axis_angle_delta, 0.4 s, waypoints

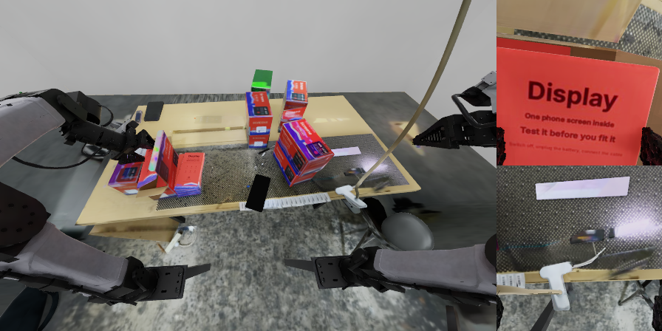R 274 -471 297, 46 2 -89, 1 -100 -2, 94. L 386 352 141, 25 -41 -88, 24 -85 47, 82. Camera 55 15 546, 54 -4 -84, -5 -100 2

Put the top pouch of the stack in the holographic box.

right position: 0.0 0.0 0.0
left position: -0.1 0.0 -0.3; rotation: 0.36 0.90 -0.25 0.2; gripper: 6.3
